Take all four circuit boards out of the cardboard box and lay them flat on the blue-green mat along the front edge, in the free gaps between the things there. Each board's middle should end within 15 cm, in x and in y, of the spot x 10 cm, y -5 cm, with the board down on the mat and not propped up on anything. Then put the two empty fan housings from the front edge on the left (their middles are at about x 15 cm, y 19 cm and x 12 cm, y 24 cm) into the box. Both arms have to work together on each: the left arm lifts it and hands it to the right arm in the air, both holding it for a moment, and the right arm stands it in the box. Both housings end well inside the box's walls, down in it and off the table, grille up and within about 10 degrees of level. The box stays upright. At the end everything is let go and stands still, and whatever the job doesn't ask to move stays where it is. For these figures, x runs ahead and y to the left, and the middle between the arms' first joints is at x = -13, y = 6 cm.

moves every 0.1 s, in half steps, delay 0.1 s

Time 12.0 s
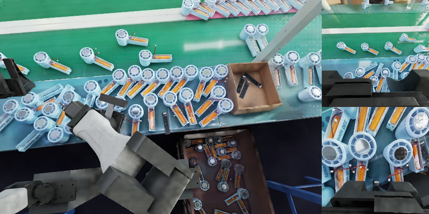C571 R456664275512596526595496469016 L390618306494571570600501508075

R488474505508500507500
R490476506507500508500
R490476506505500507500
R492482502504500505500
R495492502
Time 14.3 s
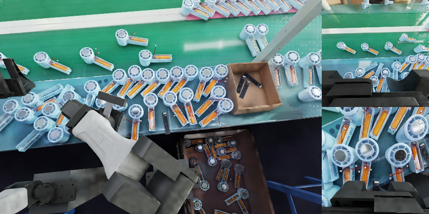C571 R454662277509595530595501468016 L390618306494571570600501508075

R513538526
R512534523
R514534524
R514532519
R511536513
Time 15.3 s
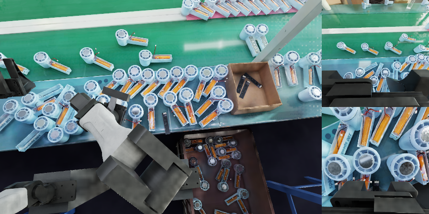C571 R455666283509595531595501468017 L390618306494571570600501508075

R508528502
R511528501
R511528501
R512528500494500499500
R510522499494500499500
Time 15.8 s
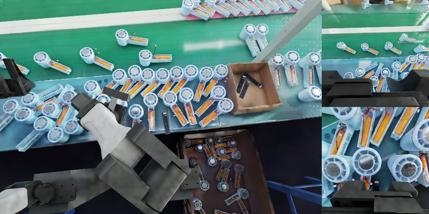C571 R456668284509595531595501468017 L390618306494571570600501508075

R504512497
R504512497
R503512499
R501506498497502501514
R501500498
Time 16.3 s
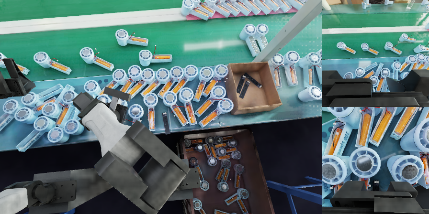C571 R456669284509595530595501469018 L390618306494571570600501508075

R501498498
R504496497497502498491
R504490497497502498495
R502482497
R502470497
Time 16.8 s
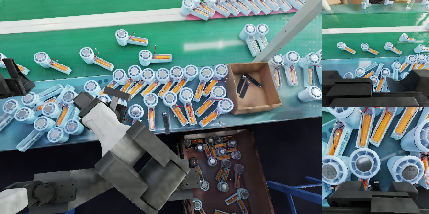C571 R456669284509595530595501469023 L390618306494571570600501508075

R501458498
R497436501
R496416503
R507384504
R520360502
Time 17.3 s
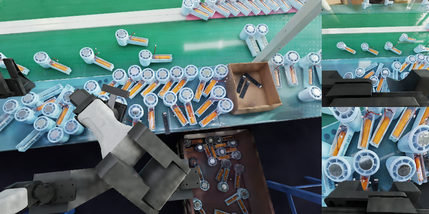C571 R456663284511595528595498469025 L390618306494571570600501508075

R560370508
R596396508497504501500
R643438511492504498500
R662466512490502497500
R671486510490498497500
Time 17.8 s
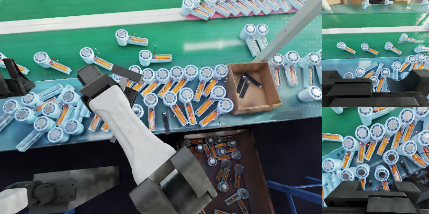C571 R471644292510595531592502462025 L390618306494571570600501508075

R669492509489492499500
R659490515493488501500
R654488524496486503500
R649488532500486504500
R645488539503484506500
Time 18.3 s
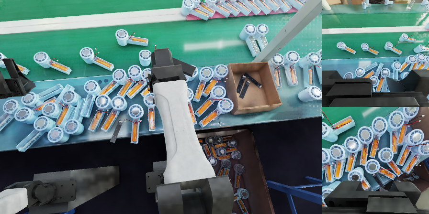C571 R509645296516596522588496453025 L390618306494571570600501508075

R646488549504484505500
R649484562507484504500
R652482568510486503500
R655482568511488501500
R657484564509488500500
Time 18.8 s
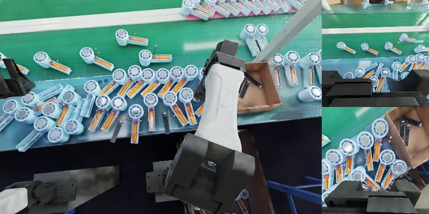C571 R543645303514597518587497451025 L390618306494571570600501508075

R657484560506490501500
R654484556503492502505
R650486547501494503505
R627500531497494505505
R606514523496494507500
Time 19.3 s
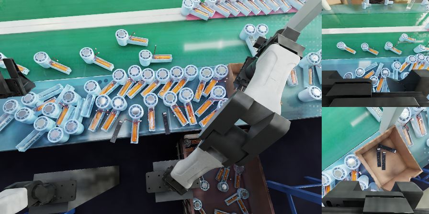C571 R579645316517596522586496449029 L390618306494571570600501507075

R560550508494494510500
R529580502494494510500
R498584499496494511500
R494578506501494507500
R496550511503496504500
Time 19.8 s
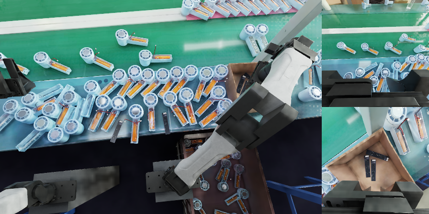C571 R592657317514597518587497450029 L390618306494571570600501507075

R501524514506498501500
R505506516507498499500
R499504513506498501500
R497504510
R496504507
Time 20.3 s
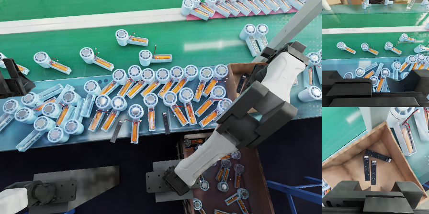C571 R592661317514597519587498451029 L390618306494571570600501507075

R495504504
R496504503
R497504501
R498504499
R498504499
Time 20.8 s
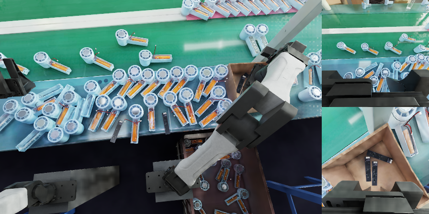C571 R592661318512597521587499452029 L390618306494571570600501507075

R498504499
hold
hold
hold
hold
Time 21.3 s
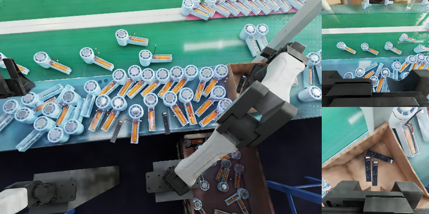C571 R591661318512597521587500452029 L390618306494571570600501507075

hold
R499512502
R497522505498498499500
R497522505
R497522505
R502518505
R503516506
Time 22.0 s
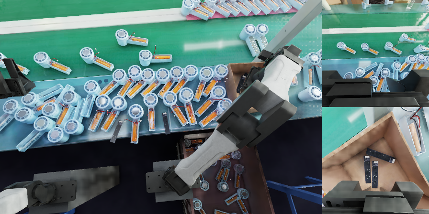C571 R591665318511598519588500452029 L390618306494571570600501507075

R502516508
R502516508
R501518507
R503512506
R503510506
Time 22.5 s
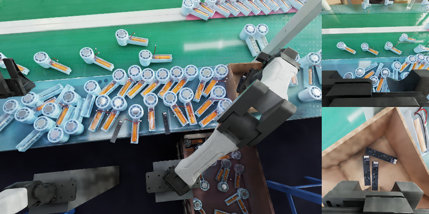C571 R591668318511597520588500452029 L390618306494571570600501507075

R503510506
R502510508
R502510508
R503510506
R504510505
R504510505
R504510505
R504510505502500497495
R504510505502500497495
R504510505502500497495
R503510504501500498491
R503510504499498497495
R503510504499498497491
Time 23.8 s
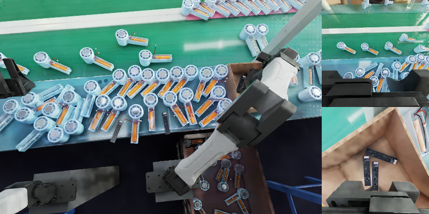C571 R591668318511597520588500452020 L390618306494571570600501507075

R501510503499498497491
R502510501499500497495
R502510501499500497492
R503510502499500497495
R502510501499500497495
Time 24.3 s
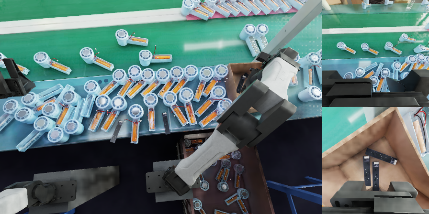C571 R591668318511597521588500452017 L390618306494571570600501507075

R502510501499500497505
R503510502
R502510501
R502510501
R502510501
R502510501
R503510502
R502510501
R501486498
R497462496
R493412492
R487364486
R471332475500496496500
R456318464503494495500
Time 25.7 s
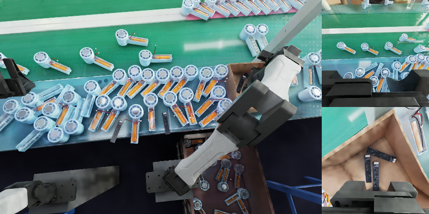C571 R591663318510598519588500452011 L390618306494571570600501507075

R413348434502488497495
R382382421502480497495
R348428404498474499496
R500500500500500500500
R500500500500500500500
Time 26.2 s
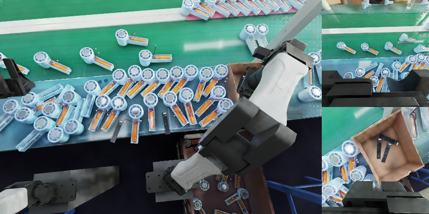C571 R573645304507598518591501459000 L390618306494571570600501507075

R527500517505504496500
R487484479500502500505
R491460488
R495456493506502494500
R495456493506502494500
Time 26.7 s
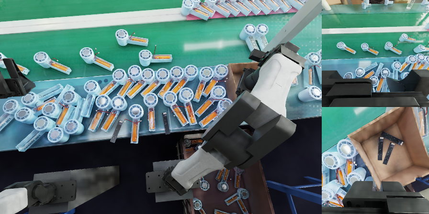C571 R575651306506598516591501459000 L390618306494571570600501507075

R505434503506502494514
R516418513506502494506
R539424549514502492510
R553448578520502488500
R560498598521502491523
